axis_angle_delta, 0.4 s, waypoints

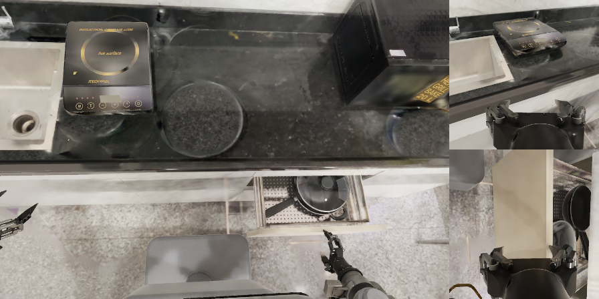R 162 -441 -183, 58 1 -81, 82 0 58, 88. L 290 443 92, 73 -32 -61, -38 -93 3, 88. Camera 152 2 846, 33 -10 -94, -4 -100 9

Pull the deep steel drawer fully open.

right position: -1.6 0.0 -1.4; rotation: 0.25 0.93 -0.27 0.3
